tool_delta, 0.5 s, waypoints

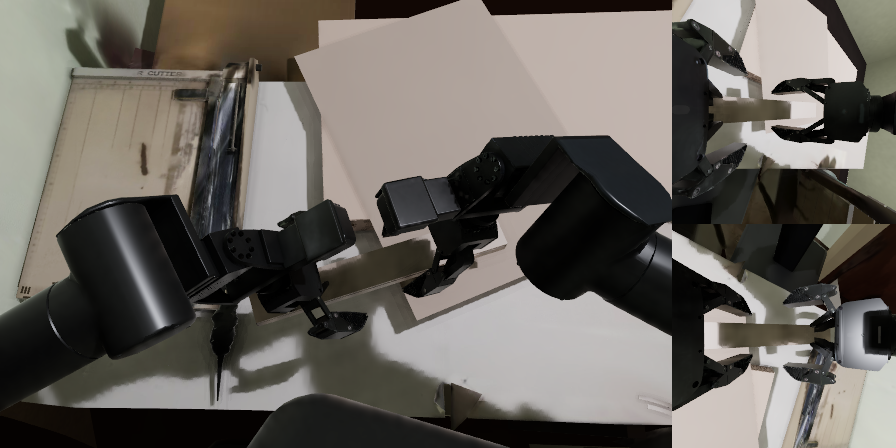R 84 720 218, -40 91 -13, -31 0 95, 45. L 27 718 201, 62 76 19, 30 0 -96, 82. Camera 838, 0 94 35, 100 0 0

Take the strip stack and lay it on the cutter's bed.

R500500500500500500485 L498500504500500500460
